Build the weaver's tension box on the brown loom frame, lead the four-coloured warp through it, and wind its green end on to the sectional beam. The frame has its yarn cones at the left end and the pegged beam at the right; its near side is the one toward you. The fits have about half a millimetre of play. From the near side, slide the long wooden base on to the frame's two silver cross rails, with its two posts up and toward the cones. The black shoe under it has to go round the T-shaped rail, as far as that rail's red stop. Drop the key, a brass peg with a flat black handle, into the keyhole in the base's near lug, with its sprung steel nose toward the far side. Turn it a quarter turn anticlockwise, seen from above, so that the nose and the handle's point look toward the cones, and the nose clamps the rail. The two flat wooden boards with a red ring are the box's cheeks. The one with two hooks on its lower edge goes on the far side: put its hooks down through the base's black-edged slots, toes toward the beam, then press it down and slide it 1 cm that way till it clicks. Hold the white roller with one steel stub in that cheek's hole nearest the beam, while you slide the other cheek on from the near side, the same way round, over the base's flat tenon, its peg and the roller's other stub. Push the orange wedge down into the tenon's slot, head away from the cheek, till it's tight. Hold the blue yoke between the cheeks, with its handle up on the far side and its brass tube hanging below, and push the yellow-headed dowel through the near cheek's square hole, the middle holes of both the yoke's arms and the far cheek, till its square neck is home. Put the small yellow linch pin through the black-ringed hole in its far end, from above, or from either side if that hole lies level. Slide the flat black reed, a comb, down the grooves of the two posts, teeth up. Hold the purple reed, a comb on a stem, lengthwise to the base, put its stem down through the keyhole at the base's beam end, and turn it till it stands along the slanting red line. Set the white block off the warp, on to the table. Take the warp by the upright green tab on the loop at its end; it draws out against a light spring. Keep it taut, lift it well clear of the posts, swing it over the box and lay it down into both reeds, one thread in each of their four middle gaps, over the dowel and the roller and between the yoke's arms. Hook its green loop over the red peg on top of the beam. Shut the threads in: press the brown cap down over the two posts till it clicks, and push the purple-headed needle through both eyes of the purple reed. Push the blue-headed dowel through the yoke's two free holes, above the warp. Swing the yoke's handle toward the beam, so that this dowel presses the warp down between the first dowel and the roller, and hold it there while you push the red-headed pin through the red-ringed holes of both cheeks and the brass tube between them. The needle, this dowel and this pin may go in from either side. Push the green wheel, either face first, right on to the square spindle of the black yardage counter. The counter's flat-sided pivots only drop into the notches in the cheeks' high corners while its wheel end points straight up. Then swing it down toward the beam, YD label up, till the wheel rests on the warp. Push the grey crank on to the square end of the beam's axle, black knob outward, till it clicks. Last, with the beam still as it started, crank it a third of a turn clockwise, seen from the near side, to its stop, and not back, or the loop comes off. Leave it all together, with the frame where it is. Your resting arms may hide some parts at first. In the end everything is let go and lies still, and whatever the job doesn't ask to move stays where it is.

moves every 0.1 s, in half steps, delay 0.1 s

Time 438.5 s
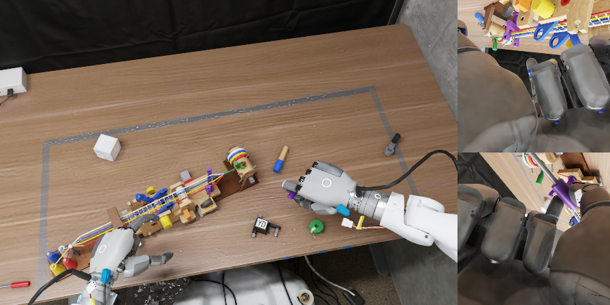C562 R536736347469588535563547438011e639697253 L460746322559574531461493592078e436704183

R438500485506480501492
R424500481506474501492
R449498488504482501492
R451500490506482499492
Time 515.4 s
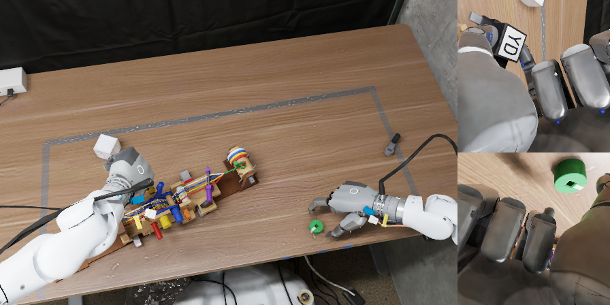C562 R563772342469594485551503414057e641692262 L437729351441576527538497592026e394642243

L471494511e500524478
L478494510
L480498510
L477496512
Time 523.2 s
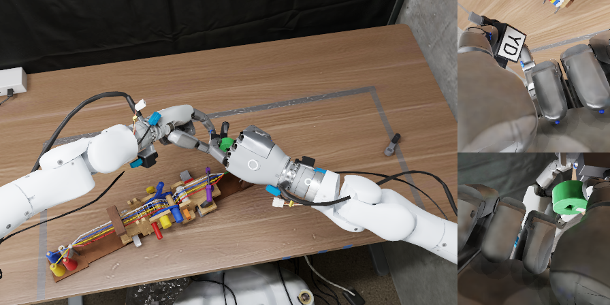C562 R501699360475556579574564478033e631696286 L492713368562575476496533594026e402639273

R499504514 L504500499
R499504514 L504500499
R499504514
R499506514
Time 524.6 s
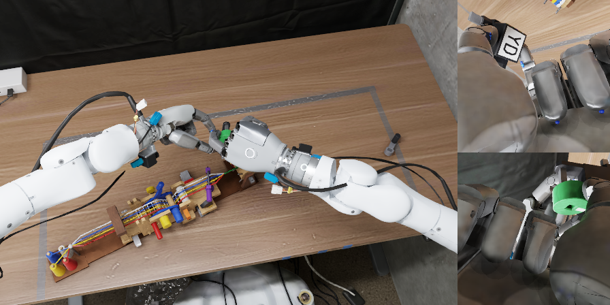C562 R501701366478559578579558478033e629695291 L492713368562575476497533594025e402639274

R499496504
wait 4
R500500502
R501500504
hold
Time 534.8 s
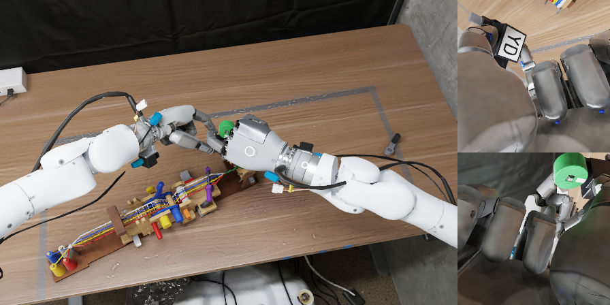C562 R504698362478562575576559474050e631692289 L492713368562575476497533594025e402639274

R543502488488506510508
R562508494480508516508
R561508500485508513500
R565520503483510513500e520504433
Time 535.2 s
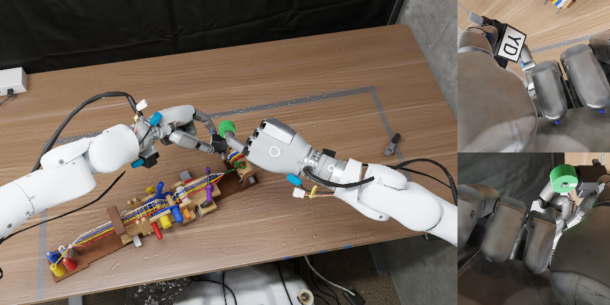C562 R513697360474566570570563466057e639687279 L492713368562575476497533594025e402639274

R570524506476510516500e511526425
R560520508481508514500
R560522514483510515500
R564530515478510518500
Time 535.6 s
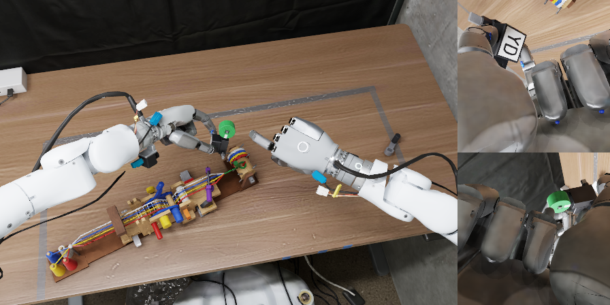C562 R524700361470572562561565454057e641689268 L492713368562575476497533594025e402639274

R554528515483510515500
R552530517483510515500
R554536515478508520500
R549534518483508515500
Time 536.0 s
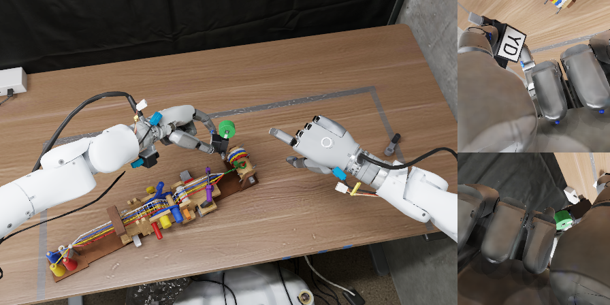C562 R534706364464577553549564441057e641692260 L492713368562575476497533594025e402639274

R547538520483510515500
R547544520478510518500
R542540517483508513500
R534540513483506513500
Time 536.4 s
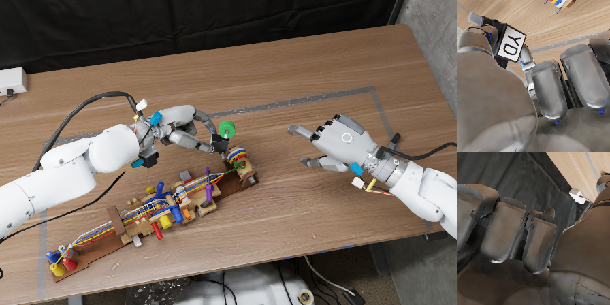C562 R543713368459579546539561431057e640695257 L492713368562575476497533594025e402639274

R529540510482506517500
R530542514483508513500
R517530508488504510500
R511524504490504508500
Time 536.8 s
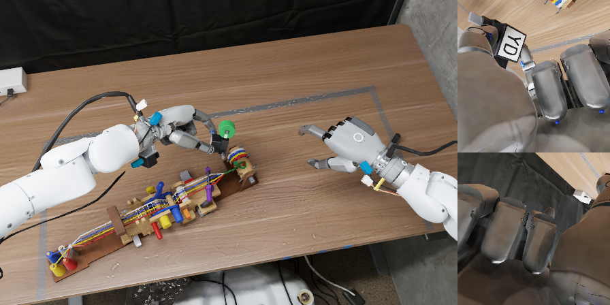C562 R548720370454579540531556423057e640696255 L492713368562575476497533594025e402639274

R509522504492504509500
R509520504493502507500
R507518504493502507500
R505514503495502505500
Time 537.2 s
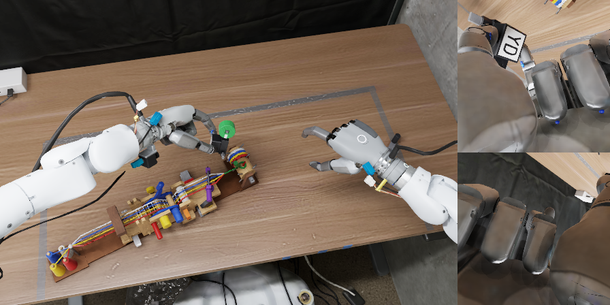C562 R550724371451579536526553420057e639697255 L492713368562575476497533594025e402639274

R504514501495502505500
R506512501494502507500
R505512503495502505500
R502508502
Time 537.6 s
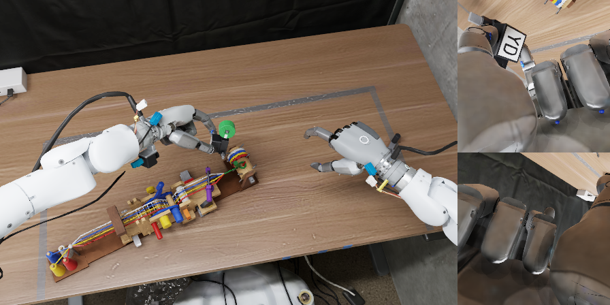C562 R552726371449579534523551417057e639698255 L492713368562575476497533594025e402639274

hold
hold
hold
L502502500e500504500
L509502498500502498490e500508502
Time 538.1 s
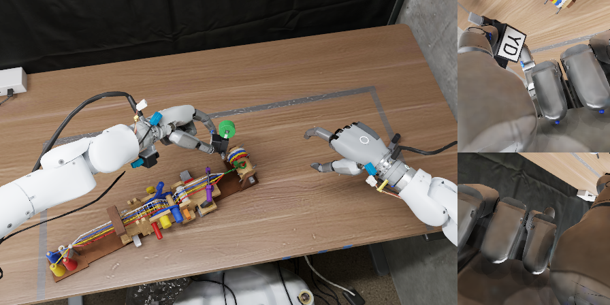C562 R552726371448579534523551417057e638698255 L492713368562575476497533594025e402639274

L520504494501506496490e501514506
L530504494503508495490e502520511
L540504492503508495490e503528513
L551504490504510493490e503536513
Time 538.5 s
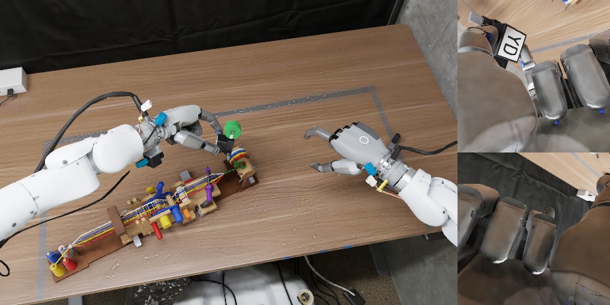C562 R551726371448579534523551417057e638698255 L497713368563574475501531595025e402643275

L560502486504512491490e505544515
L565502483505512487490e505550515
L567498481505512485490e505556513
L569496481505512485490e508564510
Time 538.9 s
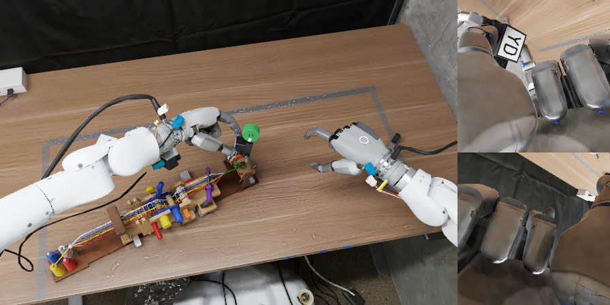C562 R551726371448579534523551417057e638698255 L509713366566570473511526596025e403651278

L569490481506510483490e509570508
L565486481508510479490e510574502
L559482481509508477490e509578496
L550480486509504477490e511582488
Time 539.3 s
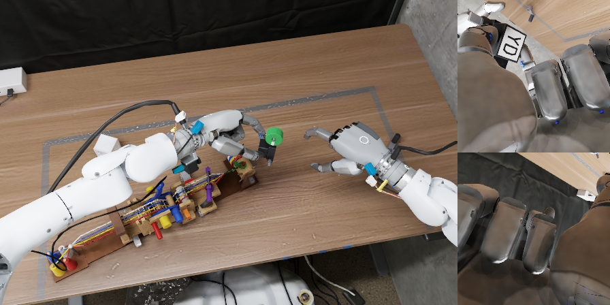C562 R551726371448579534523551417057e638698255 L522709363573563472521518596025e405665278

L538478491509500477490e512586480
L528474493509498475490e512586472
L513474497509496475490e513586464
L496478501509492477490e513584454
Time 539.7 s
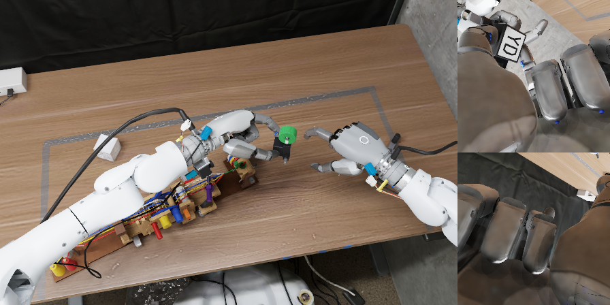C562 R551726371448579534523551417057e638698255 L527704362582553477522507597025e407681274

L478484506508486479490e514582444
L462490507508482481490e514578433
L447498508506480481490e515574427
L433506509505478485490e514566419
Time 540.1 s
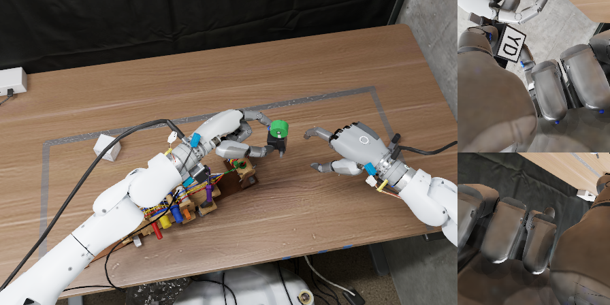C562 R551726371448579534523551417057e638698255 L521701363590543490512498599025e410695262

L417518508504476489490e516558413
L403528505504472493490e515550407
L394538499501470496490e514542403
L385544491500470498490e514532401
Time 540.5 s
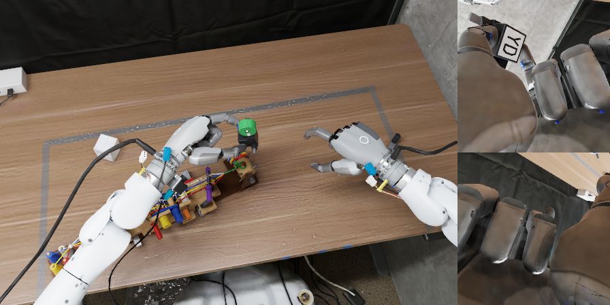C562 R551726371448579534523551417057e638698255 L503705365592539508493494600025e413705246

L381550484500472502490e514522401
L376556477497472505490e512514402
L375560471494472509490e512504402
L377562461494474511490e511496404
